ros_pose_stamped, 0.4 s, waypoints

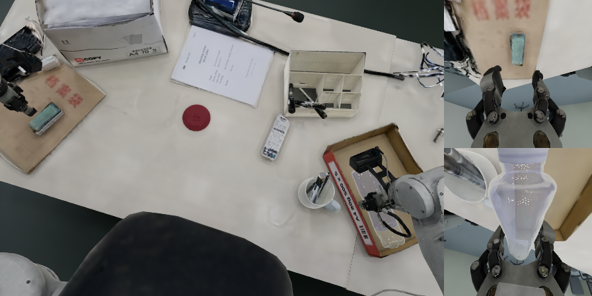R 368 -379 145, 1 3 -100, 63 -77 -2, 62. L 347 601 148, 0 0 -100, -39 -92 0, 60. Camera 191 -23 1012, 22 7 -97, 29 -96 0
right_pose: {position: {x: 0.3684, y: -0.3787, z: 0.1445}, orientation: {x: -0.941, y: -0.337, z: -0.012, w: 0.013}}
right_gripper: {position: 0.0625}
left_pose: {position: {x: 0.3468, y: 0.6007, z: 0.1477}, orientation: {x: 0.980, y: -0.200, z: 0.000, w: 0.001}}
left_gripper: {position: 0.0596}

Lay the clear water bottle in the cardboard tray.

right_pose: {position: {x: 0.4096, y: -0.4145, z: 0.1045}, orientation: {x: -0.945, y: -0.320, z: 0.066, w: -0.024}}
right_gripper: {position: 0.0222}
left_pose: {position: {x: 0.3468, y: 0.6009, z: 0.1479}, orientation: {x: 0.980, y: -0.200, z: 0.000, w: 0.001}}
